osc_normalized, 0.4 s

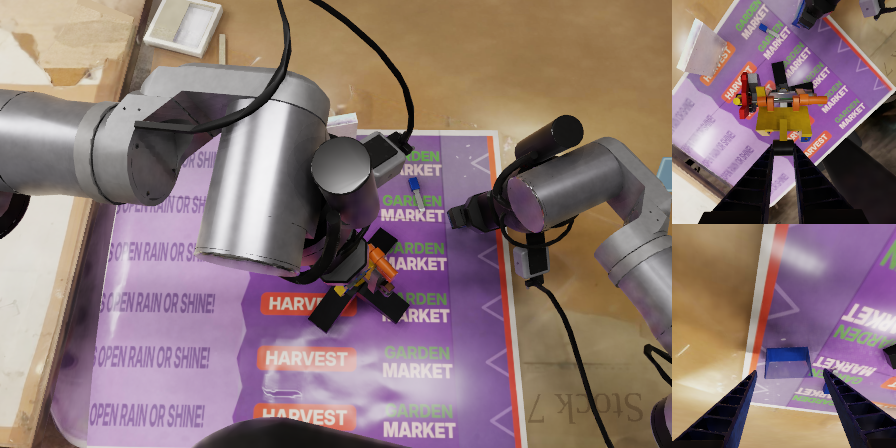R 509 -161 48, 17 10 -98, -49 87 1, 77. L 333 43 271, 18 -13 -97, -58 -81 0, 24. Camera 153 -4 862, 34 7 -94, 21 -98 0

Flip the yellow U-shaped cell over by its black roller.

[0.000, 0.000, 0.000, 0.000, 0.000, 0.000, -0.50, 0.159, -0.112, 0.085, 0.034, 0.055, 0.000, 1.00]
